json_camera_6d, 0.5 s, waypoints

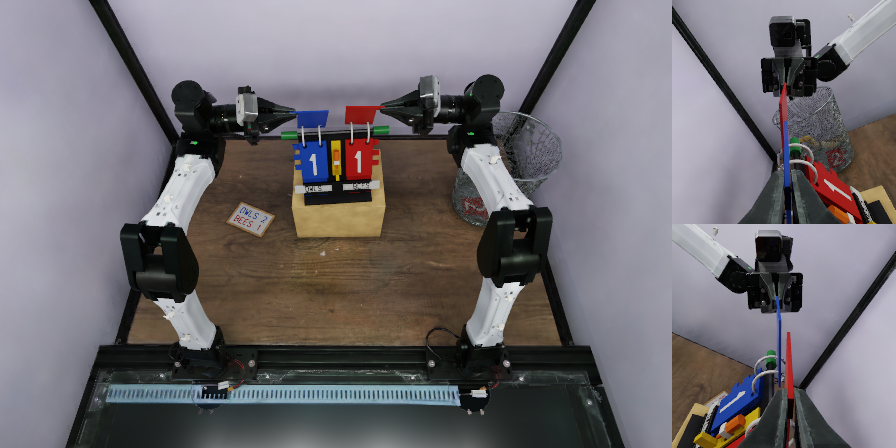R 103 -238 762, -100 -1 -2, 1 -100 6, 4. L -94 -225 755, 100 -6 0, 6 100 -5, 3. Camera 959, -1 -52 -86
{"right": {"position": [0.103, -0.238, 0.762], "rotation": [0.022, -0.056, -0.998, 0.009, -0.998, 0.056], "gripper": 0.004}, "left": {"position": [-0.094, -0.225, 0.755], "rotation": [-0.007, -0.045, -0.999, 0.063, 0.997, -0.046], "gripper": 0.003}}

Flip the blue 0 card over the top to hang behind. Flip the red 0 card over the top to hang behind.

{"right": {"position": [0.101, -0.284, 0.781], "rotation": [0.029, -0.537, -0.843, 0.011, -0.843, 0.537], "gripper": 0.002}, "left": {"position": [-0.104, -0.271, 0.777], "rotation": [-0.035, -0.525, -0.850, 0.066, 0.848, -0.526], "gripper": 0.002}}
